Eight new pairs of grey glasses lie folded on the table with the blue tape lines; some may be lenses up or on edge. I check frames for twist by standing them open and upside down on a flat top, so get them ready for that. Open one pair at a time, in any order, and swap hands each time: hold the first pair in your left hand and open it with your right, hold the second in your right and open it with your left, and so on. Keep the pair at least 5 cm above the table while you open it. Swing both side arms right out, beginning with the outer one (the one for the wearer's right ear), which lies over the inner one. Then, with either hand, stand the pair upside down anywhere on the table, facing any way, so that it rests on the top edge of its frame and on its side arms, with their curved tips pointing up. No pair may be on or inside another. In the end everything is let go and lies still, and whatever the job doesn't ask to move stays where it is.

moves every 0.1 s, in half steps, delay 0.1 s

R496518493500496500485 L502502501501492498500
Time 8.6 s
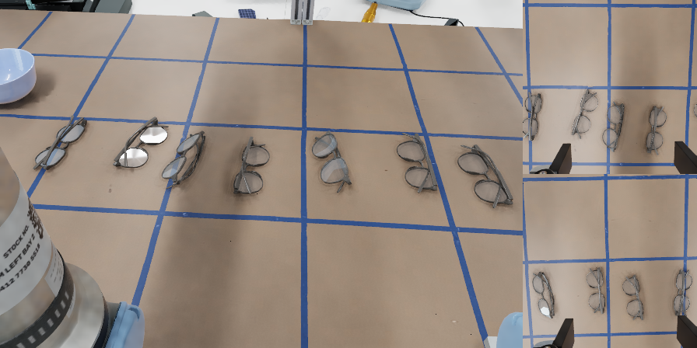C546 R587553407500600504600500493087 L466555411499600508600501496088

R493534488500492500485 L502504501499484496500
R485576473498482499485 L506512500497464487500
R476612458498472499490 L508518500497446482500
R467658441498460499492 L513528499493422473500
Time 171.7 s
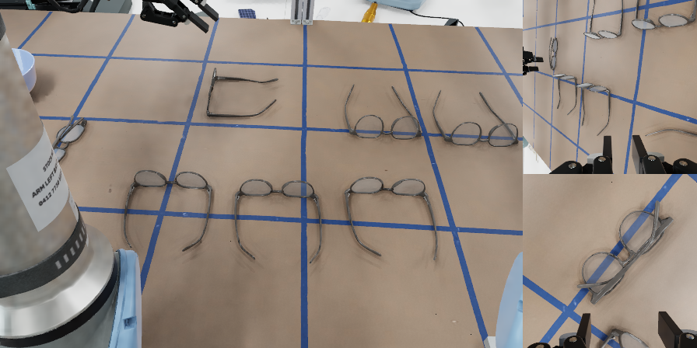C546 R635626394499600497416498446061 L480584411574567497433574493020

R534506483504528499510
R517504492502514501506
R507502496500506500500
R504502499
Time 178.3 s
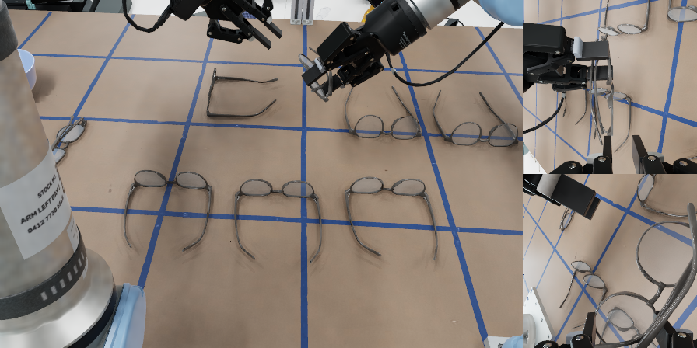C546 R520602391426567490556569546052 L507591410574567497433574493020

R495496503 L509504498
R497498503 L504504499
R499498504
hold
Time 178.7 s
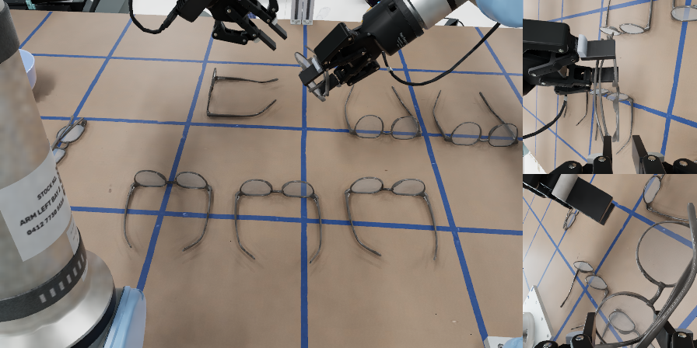C546 R519601391425566490554568549052 L508591410574567498433574493020

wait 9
L507504498
L513508497
L526520495500502500500
L537528494
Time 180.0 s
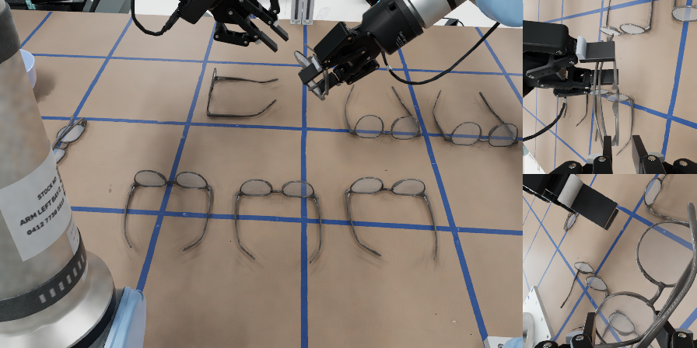C546 R519601392425566490554568549052 L509592410574567497433574493020

L545536494
L549540495
L545538496
L538532496
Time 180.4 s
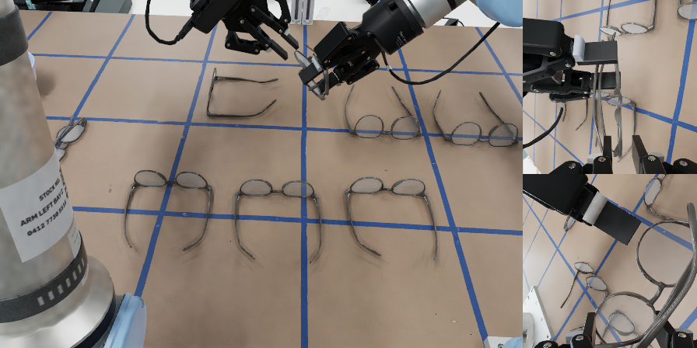C546 R519601392425566490554568549052 L514596409574567497433574494020

L526522497500502500480
L517514499500502500480
L508508500500502500480
L504504501
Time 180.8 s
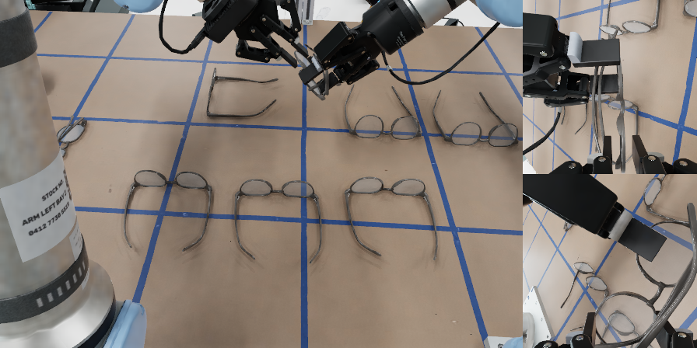C546 R519601392425566490554568549052 L518599409574567496433574494015

L501502502500500500490
hold
hold
hold
R501498498500500500518
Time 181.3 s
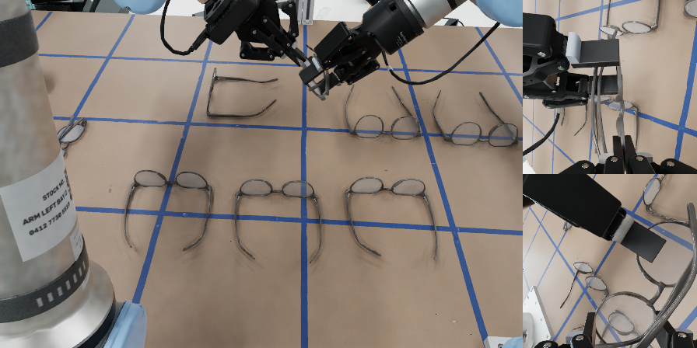C546 R519601392425566490554568549052 L518599409574567496433574494004

R501498498500500500518
R502496499500500500518
R504494499500500500518
R522478502500500500518
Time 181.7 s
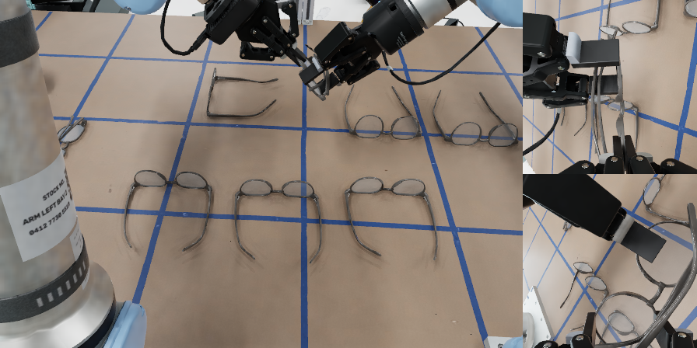C546 R519601392425566490554568549059 L518599409574567496433574494004

R538464505
R555452511498502499500
R564442516496504499500
R557454533480518497460
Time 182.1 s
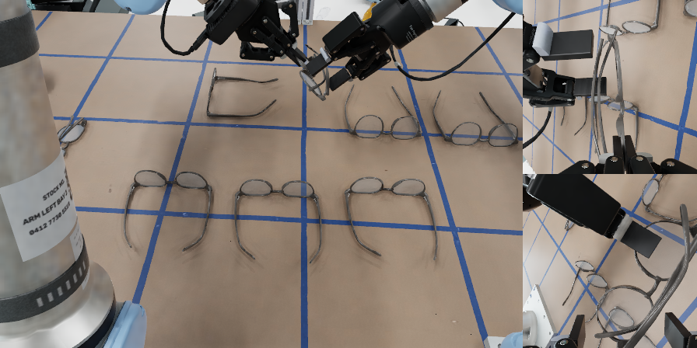C546 R523598392425566490554569548070 L518600409574567496433574494004

R547468547464532494460
R534486564448548492460
R524500575434560490490
R519508572436558490460
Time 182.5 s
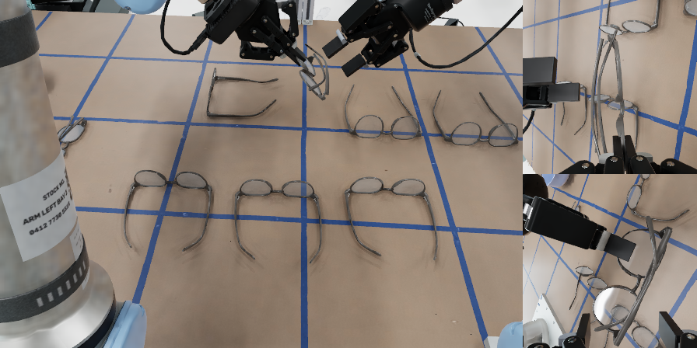C546 R529594397425566490560573533054 L518599409574567496433574494004

R513510564443552490474
R510508546460536493489
R506506531474524495490
R503502518486512498495
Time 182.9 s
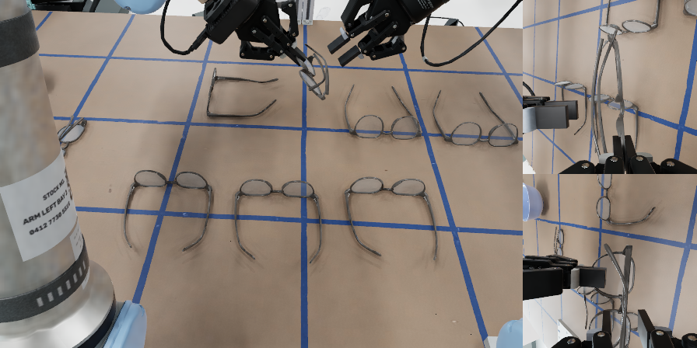C546 R530595404426566490567575501023 L518599409574567496433574494004

R504502509494506498500
R502500507
R503500505
hold
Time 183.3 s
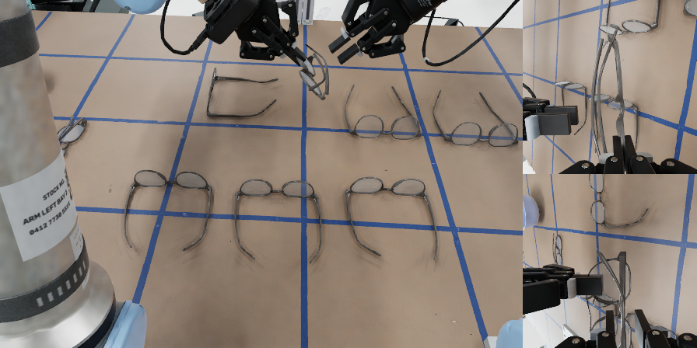C546 R531595405426567490567574496020 L518599409574567496433574494004

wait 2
R491508502499502502500
R481518501
R473526499499502504500
R466532495
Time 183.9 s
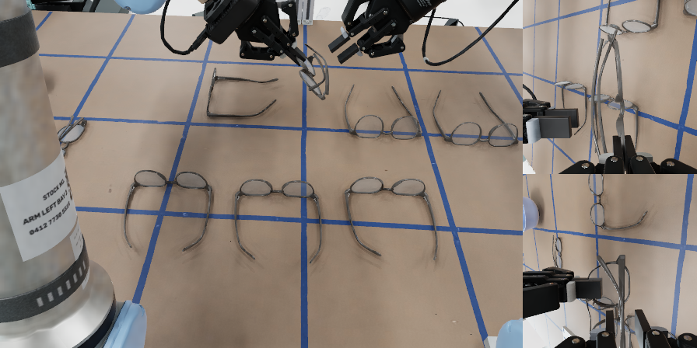C546 R530596406426566491567574495020 L518599409574567496433574494004

R471526494499500504480
R478520496499500504480
R485512496499500502480
R491506495
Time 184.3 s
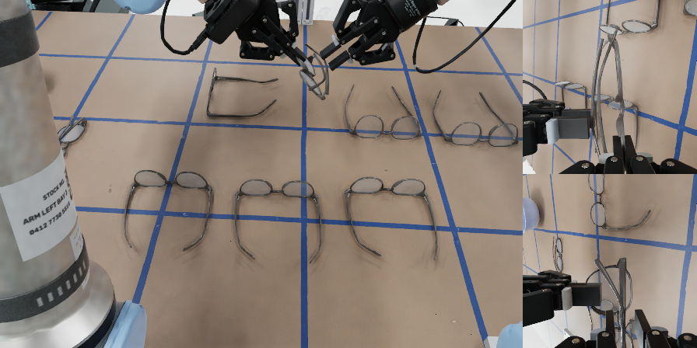C546 R527599406425565491566575495016 L518599409574567496433574494004

R499496496504502501488 L501500498496496501496
R509490496509506498500 L501500498492492500496
R523472500518514497500 L501498498479482500496
R537456502526520495500 L500498500470474502496
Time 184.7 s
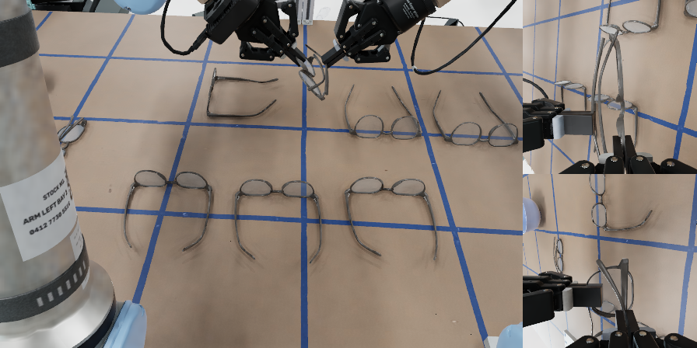C546 R527599406425565493566575495003 L518600409574567496433573492004

R548440505538528492497 L500498500458462501496
R558428508546534492497 L500498500449456502496
R563422512552538492497 L500498500445450503496
R563420513557540491497 L500498500441446502496
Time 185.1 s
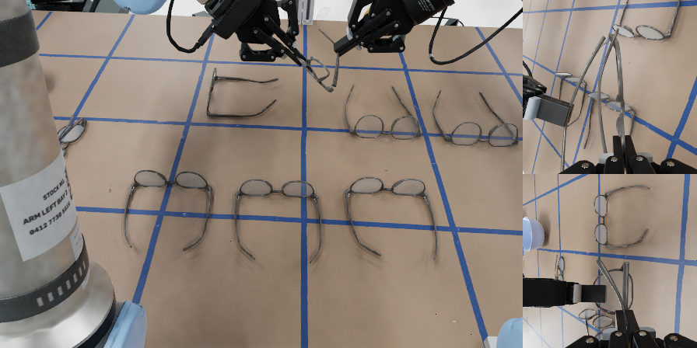C546 R532592407427567510568574499003 L518600409574567496435570471004

R559424512554538492497 L500498500443448503496
R554430513552536494497 L500498500447450504496
R543446510543530495497 L500498500456460502496
R531458507534524497497 L500498500466468503496
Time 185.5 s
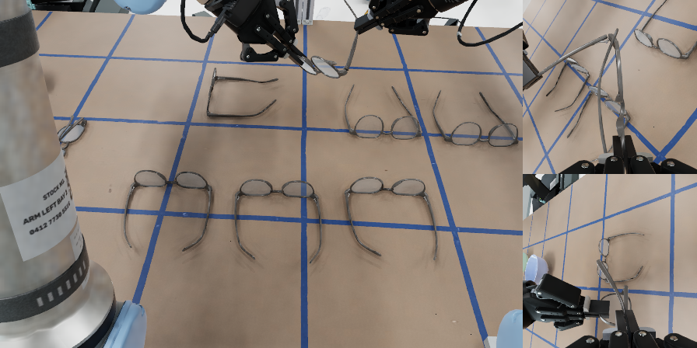C546 R539583409433564537570571504003 L518600409574567496443559442004

R520474502523516498497 L499498502477478502496
R513484499513510497497 L499498502487488501496
R507492498506506500517 L499498502494494500496
R503496497502502499517
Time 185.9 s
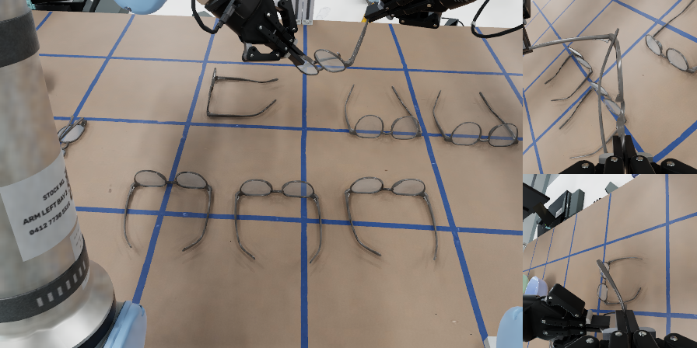C546 R543579410437560549572570507003 L518600409574567496450551430004

R506494485500500500517 L499498502504504499496
R510492474498500501517 L499498502511508499496
R523496448493498502511 L499498502525522499496
R531498428491496502500 L499498502538534498496
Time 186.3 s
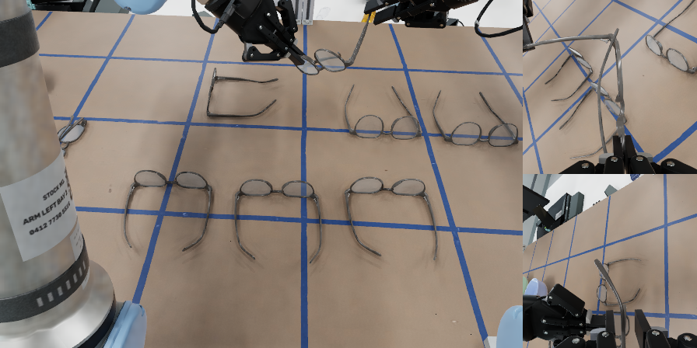C546 R544579409437560550572569506020 L518600409574567496449552431004

R536518415487494503500 L500498500552548498496
R536538408484492504500 L500498500565558498496
R514562427479490507500 L500498500574566496496
R490580445477488508500 L499498502580572496496
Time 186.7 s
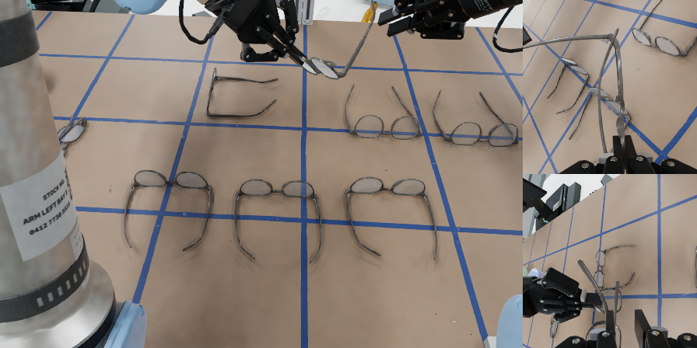C546 R548580400436562545571570504020 L518600409574567496439564453004

R452586478476486510500 L499498502584576497496
R420588504476486510500 L500498500584576497496
R393582518483490510500 L500500500578570497496
R378572528492496508500 L499500502572566495496
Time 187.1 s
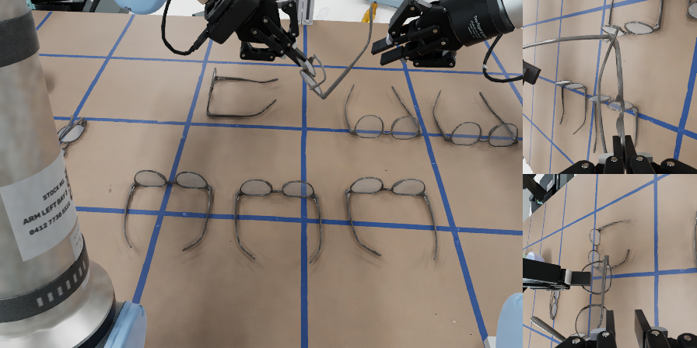C546 R544590396432563536568573501020 L518600409574567496433574497004

R388558522498500506500 L499498502559552498496
R402548516503504503500 L499498502546542498496
R431532508504504501500 L499498502530526498496
R455520504 L499500502519516499496
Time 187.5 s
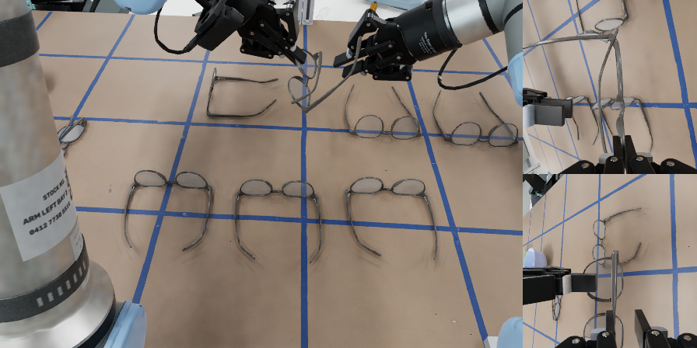C546 R531598399430562534566575500020 L518600409574567496437571531004

R475510499 L499500502511508499496
R486506498 L499500502504504499496
R493504496
R495502496
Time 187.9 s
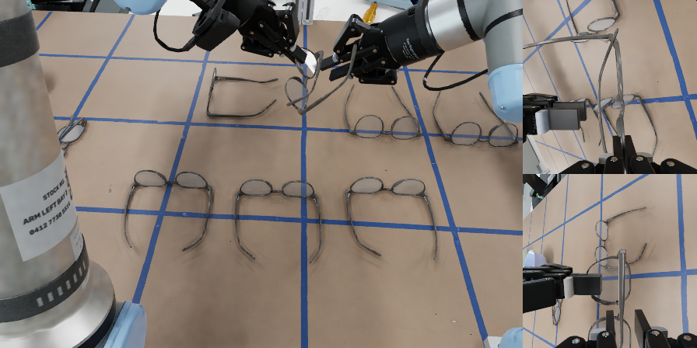C546 R527599400430562536566575500020 L518599409574567496439569539004

R497502497
R497502497
R497502497
R497502497
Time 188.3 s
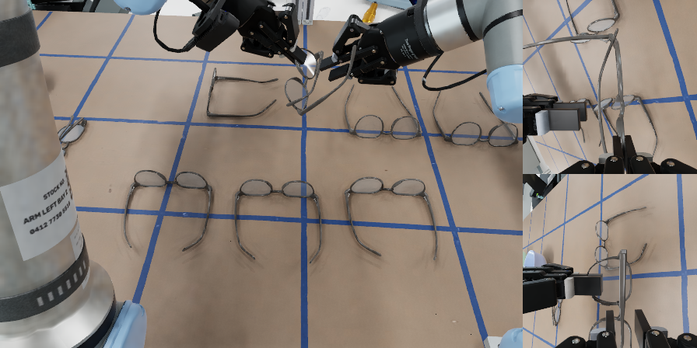C546 R527599400430562536566575500020 L518600409574567496439570539004

R497502497
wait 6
R493506504499502502500
R483514510499504502500
R476520512
R471524515
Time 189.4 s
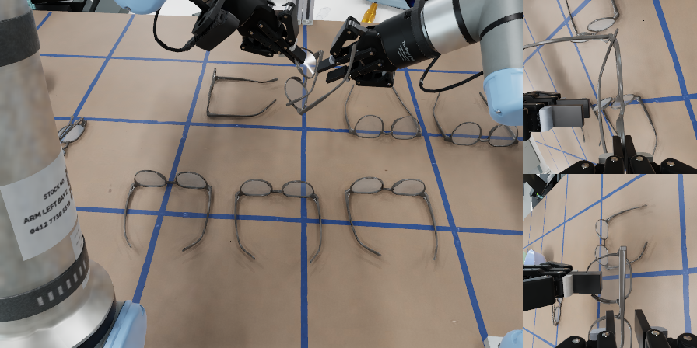C546 R526600400430562536566575499020 L518599409574567496439569539004

R477518514499504502480
R482512512499502502480
R490506507500502500480
R495502505
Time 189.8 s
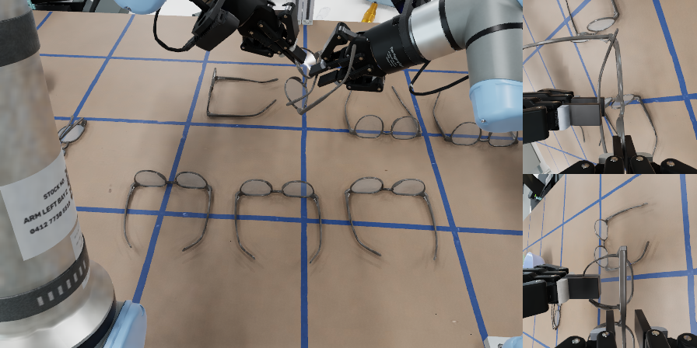C546 R523603401430561537566576498016 L518599409574567496439569539004

R499496502496496501488 L501500498504504501496
R504494499492494500500 L501500498508506500496
R511486497481484503500 L501500498517514499496
R517478492470476502500 L501498498523522498496
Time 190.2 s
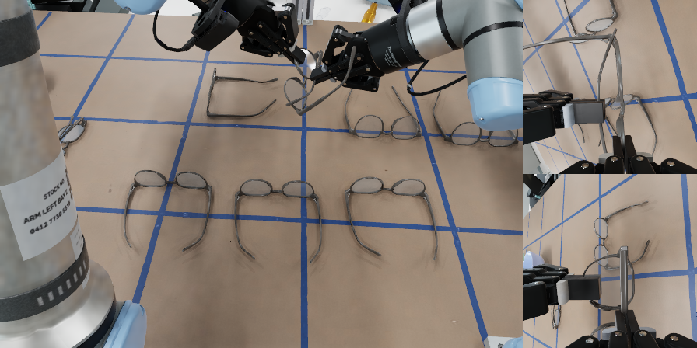C546 R522603401430562535566575497003 L518600409574567496440569540004

R523468492459468505497 L501498498534530497496
R530460490451460505497 L502496499540538497496
R534456491442454507497 L502496499547542497496
R538452490438450507497 L502496499551546498496
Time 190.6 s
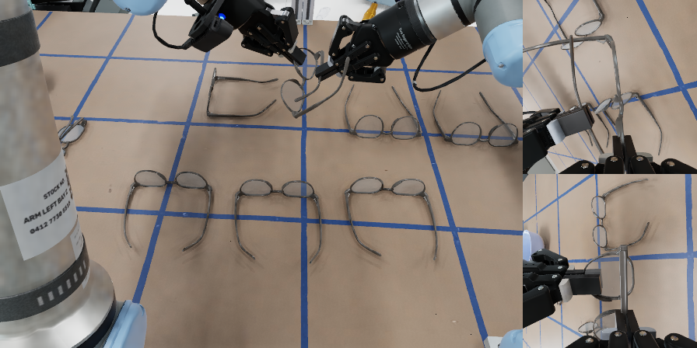C546 R524601400426565516565576494004 L518600409574567496445563555004

R538450492435448509497 L502496499551548496496
R537450494433448508497 L502498499553548496495
R535452495437450509497 L502498499549544497495
R532456498440452508497 L502498499544542498495
